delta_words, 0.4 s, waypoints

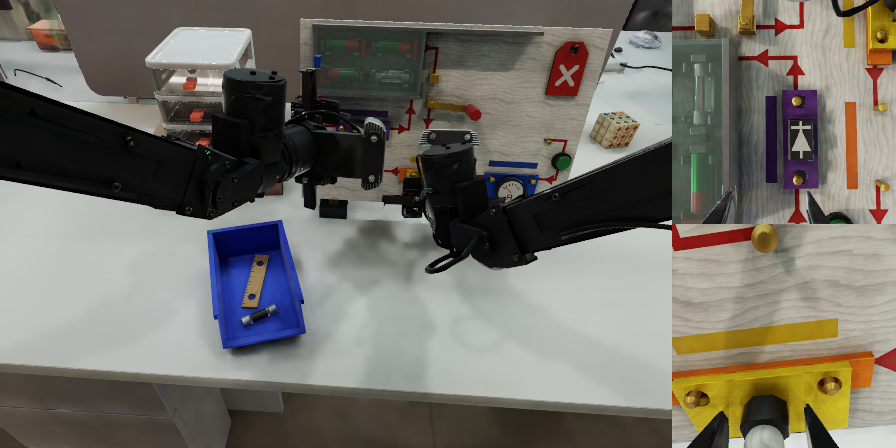R 158 402 533, 8 39 92, 100 0 -8, 38. L 9 287 507, 53 23 82, -2 97 -26, 35. Camera 483, 1 67 74, 100 -1 0

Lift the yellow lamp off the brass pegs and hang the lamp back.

R down 1 away 1 tipaway 0 close 27 L right 0 tipaway 0 open 1
